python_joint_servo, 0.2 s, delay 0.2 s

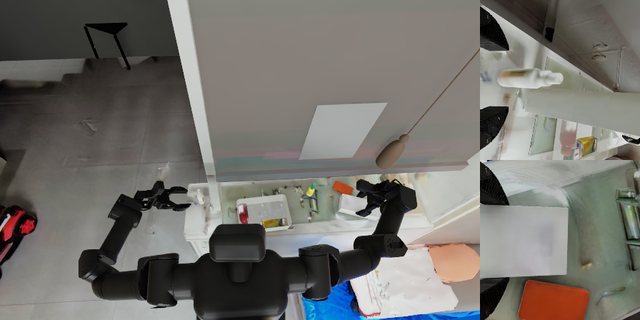R joints -29 -59 8 -39 19 -22 86, 379 -624 37, 9 25 -96, 95 -32 1, 85. L joints -12 61 -24 -93 32 5 -59, 440 241 86, 22 -82 -53, -96 -27 0, 70. Camera -130 4 1331, 53 -3 -85, -5 -100 0
right.servo_j([-0.510, -1.032, 0.138, -0.685, 0.327, -0.387, 1.495])
right.gripper.move(0.085)
left.servo_j([-0.218, 1.072, -0.411, -1.621, 0.555, 0.086, -1.031])
left.gripper.move(0.070)

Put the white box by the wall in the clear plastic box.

right.servo_j([-0.249, -1.093, -0.014, -0.981, 0.172, -0.302, 1.535])
right.gripper.move(0.071)
